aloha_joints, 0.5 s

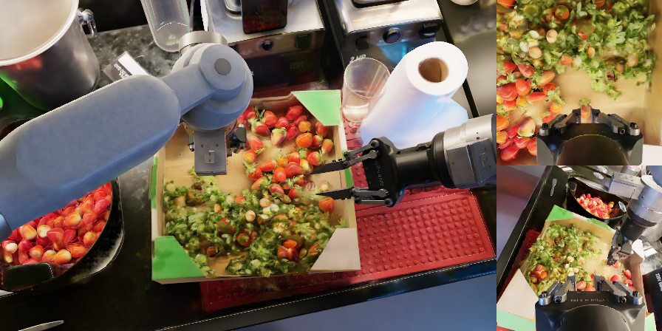R joints -128 -9 87 118 44 -7 -48, 402 -158 141, 24 71 -66, 94 0 34, 28. L joints 146 77 -96 -78 4 -35 64, 529 -31 25, 10 -3 -99, 21 98 -1, 15. Camera 229 -10 755, 35 -8 -94, -25 -97 -1
[2.544, 1.343, -1.681, -1.365, 0.076, -0.602, 1.120, 0.15, -2.242, -0.166, 1.522, 2.059, 0.768, -0.124, -0.836, 0.27]

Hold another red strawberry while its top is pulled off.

[2.523, 1.011, -1.789, -1.695, -0.115, -0.072, 1.022, 0.12, -2.246, -0.214, 1.530, 2.087, 0.800, -0.168, -0.781, 0.28]
